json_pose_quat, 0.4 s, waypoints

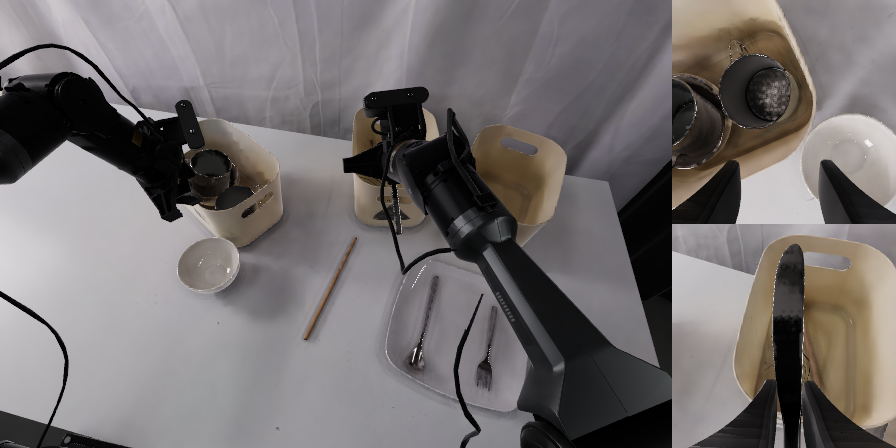R 510 -38 236, 72 22 -66, 32 -95 3, 14. L 399 265 214, 35 -14 -93, -80 -56 -22, 42. Camera 83 -45 641, 56 13 -82, 22 -98 0
{"right": {"position": [0.510, -0.038, 0.236], "rotation": [0.052, -0.897, -0.153, -0.412], "gripper": 0.014}, "left": {"position": [0.399, 0.265, 0.214], "rotation": [0.024, -0.863, 0.467, -0.192], "gripper": 0.042}}

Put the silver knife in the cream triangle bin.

{"right": {"position": [0.616, -0.033, 0.287], "rotation": [0.075, -0.817, -0.183, -0.541], "gripper": 0.000}, "left": {"rotation": [0.023, -0.862, 0.468, -0.192]}}
